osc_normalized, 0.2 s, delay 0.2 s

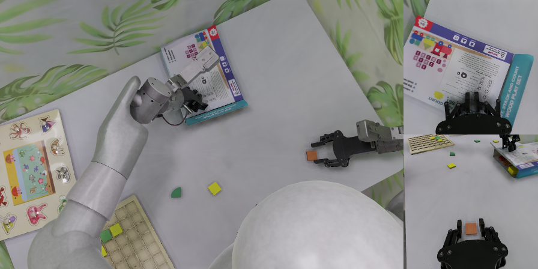R 204 -281 38, 31 84 -44, 94 -35 0, 35. L 476 -65 51, 17 -49 -85, -95 -32 -1, 9. Camera 120 92 1124, 23 -11 -97, -44 -90 0

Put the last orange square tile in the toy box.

[0.002, 0.003, 0.000, 0.000, 0.000, 0.000, -0.01, 0.000, 0.000, 0.000, 0.000, 0.000, 0.000, 0.72]
